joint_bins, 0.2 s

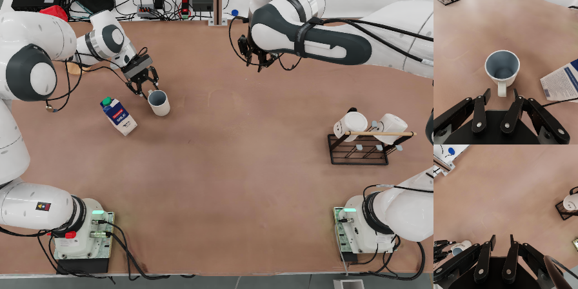R joints 35 11 6 -99 0 111 77, 462 -110 316, 0 0 -100, -56 -83 0, 40. L joints -9 36 -5 -103 -26 117 143, 520 306 57, -41 -36 -84, -65 76 0, 60. Camera -102 18 1036, 36 0 -93, -1 -100 -1

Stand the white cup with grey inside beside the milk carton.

128 128 128 128 128 128 128 114 128 128 128 128 128 128 128 173
